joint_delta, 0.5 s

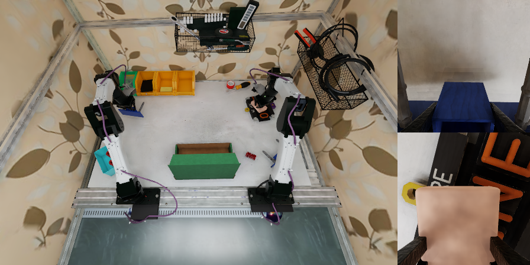R joints -6 135 115 -60 -8 -32, 498 -331 57, 19 12 -98, 46 -89 -2, 42. L joints 16 143 133 -77 7 29, 482 423 72, 9 -10 -99, -23 -97 7, 44. Camera -114 -4 840, 49 3 -87, 0 -100 -4

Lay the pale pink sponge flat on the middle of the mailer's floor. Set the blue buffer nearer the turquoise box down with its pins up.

R601293244534469334494 L517300130597832899495
